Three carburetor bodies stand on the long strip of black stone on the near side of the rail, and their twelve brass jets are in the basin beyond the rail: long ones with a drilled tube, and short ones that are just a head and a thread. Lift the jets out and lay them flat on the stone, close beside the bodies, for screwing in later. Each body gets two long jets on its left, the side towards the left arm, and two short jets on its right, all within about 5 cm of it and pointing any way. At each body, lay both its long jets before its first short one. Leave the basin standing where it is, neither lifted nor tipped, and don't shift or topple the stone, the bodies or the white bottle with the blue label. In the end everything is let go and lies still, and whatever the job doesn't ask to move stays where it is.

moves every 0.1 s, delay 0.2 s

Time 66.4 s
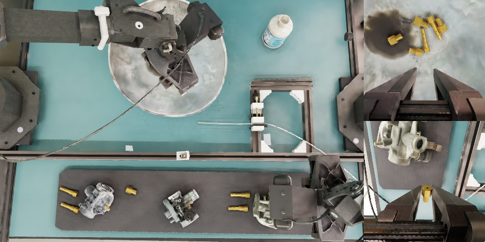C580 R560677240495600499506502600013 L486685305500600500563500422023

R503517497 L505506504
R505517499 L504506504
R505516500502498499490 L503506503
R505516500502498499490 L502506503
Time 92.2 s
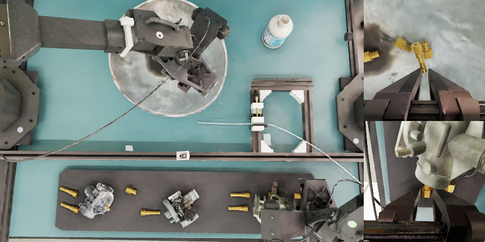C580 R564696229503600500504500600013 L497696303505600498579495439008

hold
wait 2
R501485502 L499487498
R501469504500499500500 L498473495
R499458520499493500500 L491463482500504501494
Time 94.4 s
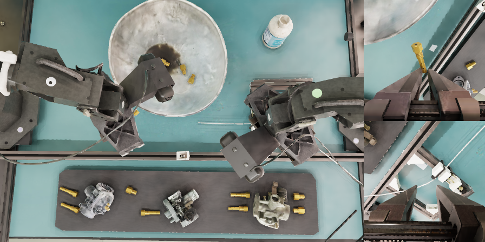C580 R540668272508600494444509582026 L462670272505600498548496412007

R467501525498486498500 L475514472501512503494
R467501526498487498500 L479514469502512503494
R467501526498486498500 L490514467502512503494
R467501527498486498500 L500514466502512503494
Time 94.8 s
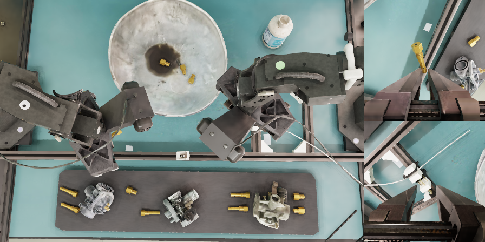C580 R530668282510599493430512570026 L452672263504600497535496406007

R467501527498487499500 L512515469502511503494
R467502526499487499500 L522513471502510502494
R468506526499488498500 L528512474501510502494
R469510525499488498500 L531513476501511502494
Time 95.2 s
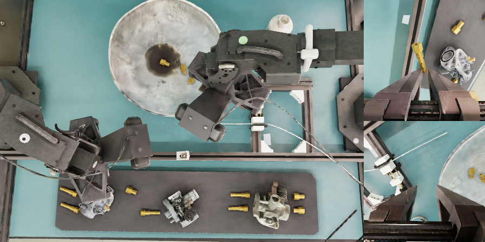C580 R519669292513599493418515556026 L452674252503600498521498402007

R471516524499489499500 L532513477502510502494
R473521523499490499500 L532513478502509502494
R483514514499495499500 L520511485502507502494
R486514512499496500500 L517512487501506502494
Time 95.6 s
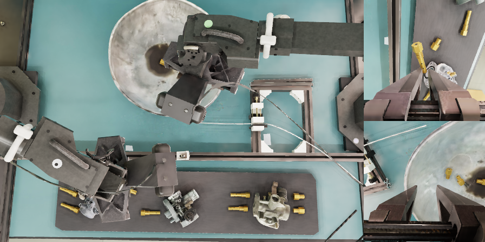C580 R509673301516599495411517543026 L462677244503600498510498401007

R486514511499495500500 L517513486501505502494
R485516511499495500500 L517513486501505502494
R489510508 L511511490501504502494
R493509505 L506513493501503502494
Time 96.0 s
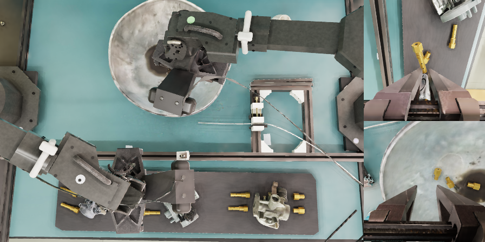C580 R504680306518598495409519537026 L469678240503600499504499400007

R495510503 L504516496
R495510501 L502518496
R497509501 L502516496
R498509500 L502515497
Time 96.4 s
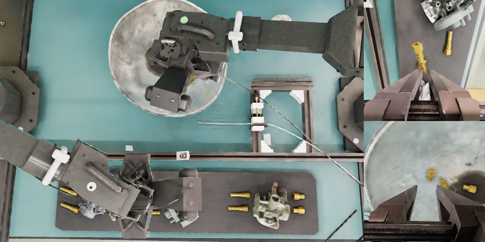C580 R502683308518598495408518535026 L471681238502600499502499400007

R499509500500499500500 L500516497
R500510500 L500516497
R500510500 L500516498501502502494
R500507500 L499514498501502502494
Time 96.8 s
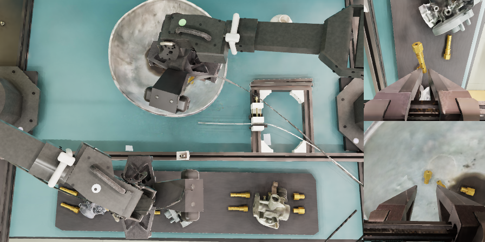C580 R501686308517598496408517535027 L472683238503600499502499400007

R501504499 L498512499501502502494
R501502499 L497510499
R501502499 L497510499501501503494
R501502499 L497510500501501503494
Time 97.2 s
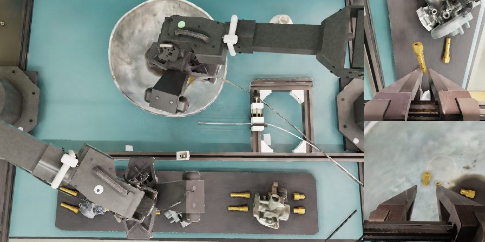C580 R501688308517598496408517535027 L473685237504600499501498400007

R501502499 L497510500502501503494
R501502499 L498506500
L499503499
hold
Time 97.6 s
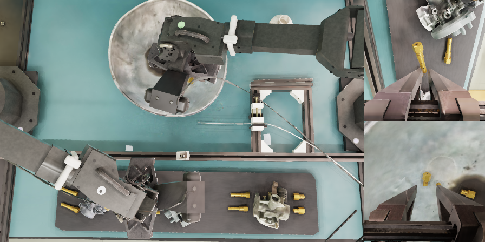C580 R501688308517598496408518535027 L472687237502600499500499400007

hold
hold
hold
hold
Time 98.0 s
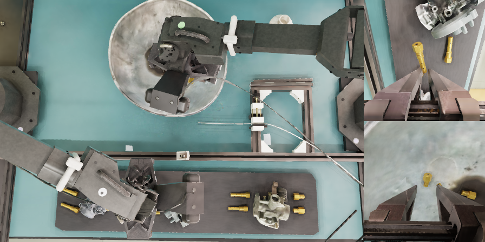C580 R501688308517598495408518535027 L472687237501600500500500400007

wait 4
R503509500499497499500 L499508500
R505516502499496499500 L498515500
R506519502500496500500 L496519501
R505515502 L494518501
R502512502 L495516500
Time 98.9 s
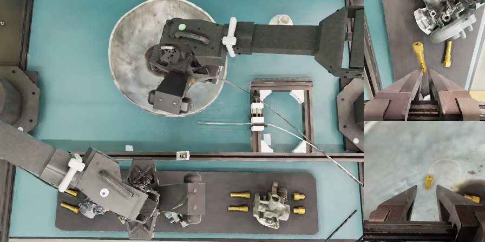C580 R502692308518598495407519531027 L473689237502600500500500400007

R499509501 L497514500
R497509501 L498513500
R497508501 L498512501
R497506501 L498511500
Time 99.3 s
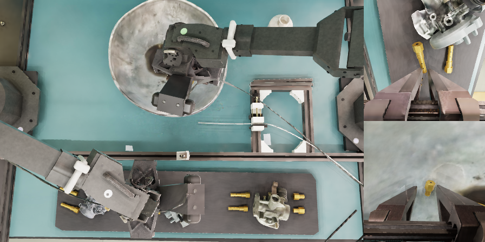C580 R503696309518598495407519530027 L473693236502600500500500400007

R497505501 L498510501
R497505501 L497510501
R497503501 L497507501
L496505502
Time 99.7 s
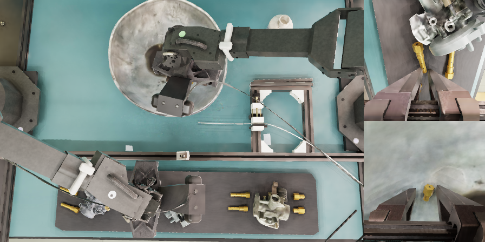C580 R503699309518598495407519531027 L473696236502600500500500400007

L496504502
L496504502
L496504502
L496503502
L496503502
L498502501
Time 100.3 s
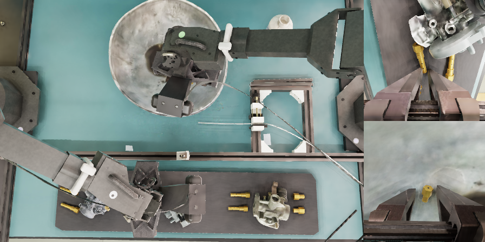C580 R502700309518598495407519530027 L473697236502600500500500400007

hold
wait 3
R500499499
R500499500500499500474 L500500500500500499514
R500499500500499500474 L500500500500500499508
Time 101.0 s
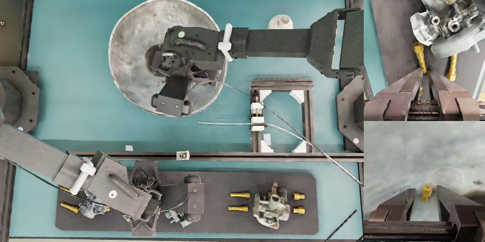C580 R502700309518598496407519530027 L473698237501600500500500400007

R500498500500500500487
R500498500500500500488
R500498500500500500488
R500499500500500500488
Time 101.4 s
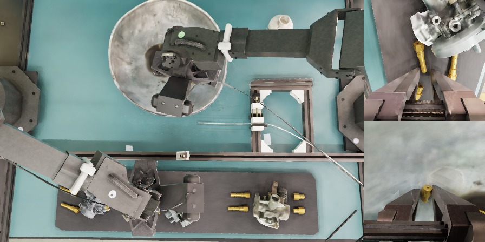C580 R502700309518598496406519530014 L472698237501600500500500400015

R500484500 L499485500
R501469499 L499471500
R510452495499504502490 L491456507499502499500
R519439491499507503490 L484447514498503498500
R527435486499510504490 L475449525499504498512
R533439483499512503490 L470456535500504500512
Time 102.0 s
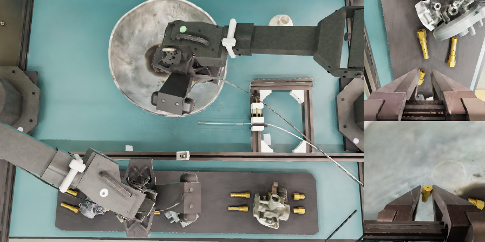C580 R503694309520598495407520530014 L470692237500600501500501400015

R534455480499513503490 L475465538500504500507
R533469477498513502490 L481472538500504500500
R524484481498508501490 L489483526
R523493479499509502490 L492492527500503500500
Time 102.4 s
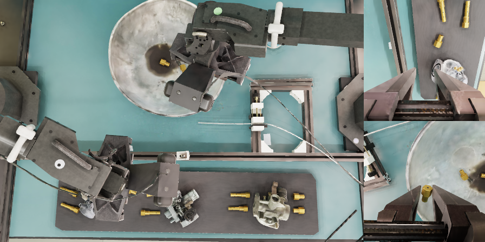C580 R514672303514599492413516546014 L460675248502600500493500400026

R526498475499512503490 L492497532500504500500
R527500468499514503490 L495498538500504500500
R525502465498514503490 L499499540500503500500
R522505463499515503490 L503500540500504500500
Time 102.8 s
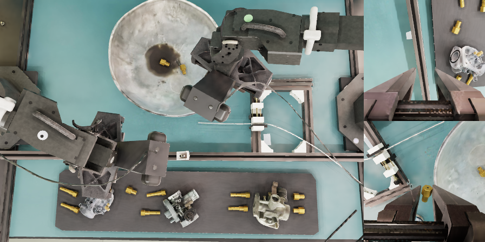C580 R521669297511599489418515556014 L456672257502600500488500401026

R518506462499515503490 L506500540500504500500
R512506459499515503490 L509500539499504500500
R508506459499515503490 L512500538499504500500
R502507459499515503490 L514500537500504500500
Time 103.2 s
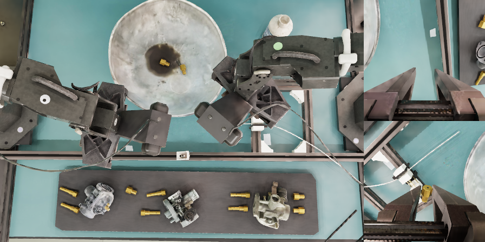C580 R528670285505599487430512571014 L457671271502600500483500401026

R498507459500515504490 L517500536500504500500
R493507459500516504490 L520500536500504499500
R491507460500515503490 L521500536500504500500
R487508462501515502490 L522503535499504500500
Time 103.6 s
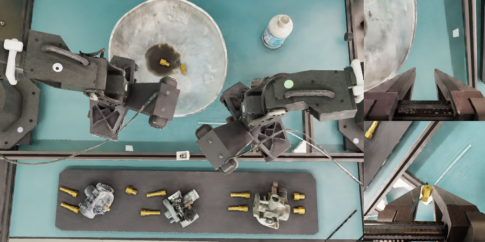C580 R528672269497599487448510585014 L461672285502600500476501403026

R483508463501515503490 L523505535499504500500
R481508463501514503490 L522509534500504499500
R481508463501514503490 L522512533500503499500
R481507464502514503490 L522514533500503499500
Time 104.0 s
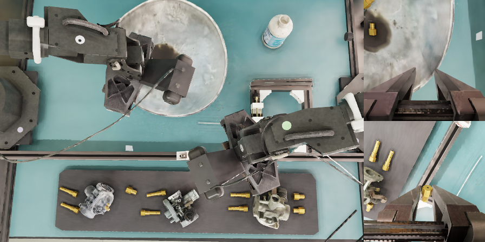C580 R524673256492599489467507594014 L467673297502600500470501405026

R481507464502513504490 L522514534500504499500
R481507463502512504490 L521514535500503499500
R481507463502512503490 L520514535500503499500
R487505475501507502490 L514508524
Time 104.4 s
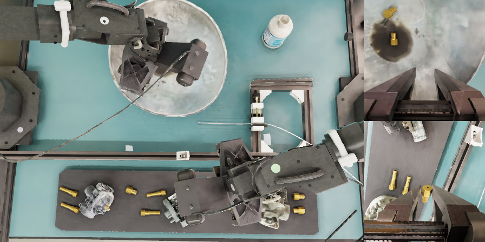C580 R517675244487599493485505599014 L473678308502600500466501406026

R491505478501506502490 L512508521
R492506479501507502490 L512509520499502499500
R492506478501507502490 L511510521
R495504483501503501490 L508506517
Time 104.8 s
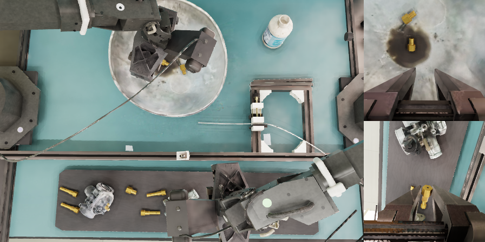C580 R514677235484599496495503600014 L477682315501600500464501407026

R497507489 L507507511
R497510495501501501490 L506508507
R497511495 L506509505
R499511495 L504508505
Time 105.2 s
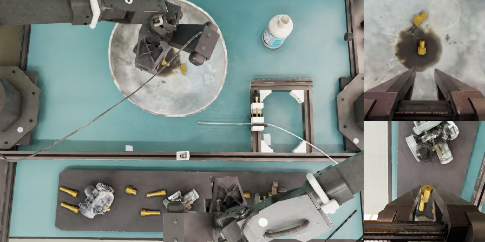C580 R512679230484599498501502600014 L479685320501600500462500407026

R500510495500501501490 L503508505
R500510496 L502509505
R501512497 L501510505500501500500
R501512498 L500509505
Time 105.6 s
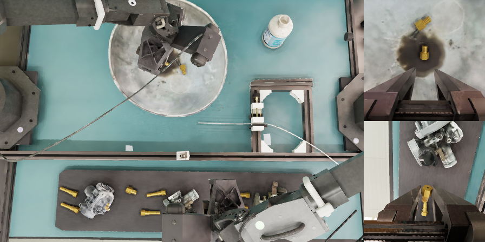C580 R511682229482598498502502600014 L480688321502600500462501408026

R502509499 L499506504
R502507500 L499504504
R502505500 L499503503
R502504499 L499502504
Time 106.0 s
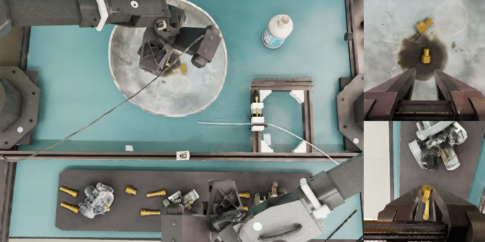C580 R511684228482598498503503600014 L481690321503600501461502408026

R502504499 L499502503
R503505500 L499502503
R502504500 L499501503
R501502500
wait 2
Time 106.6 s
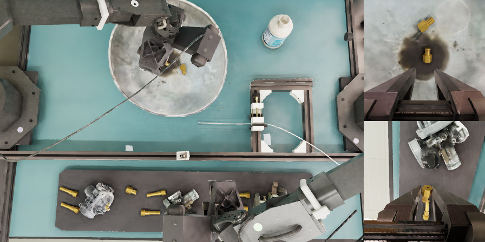C580 R511685228482598499503502600014 L480691322502600501461501408026

hold
R501509501 L499508497500501499500
R502515502501501500490 L497515495500502499500
R502517502 L496519493
R502513501 L497516493499502501500
R500511500 L499513495
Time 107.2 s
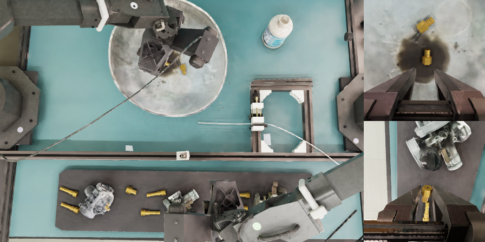C580 R511688228482598499503501600014 L480694322503600500461502408026

R498509499 L501511496
R497508499 L501510496
R497508499 L502509496
R497506499 L501509496
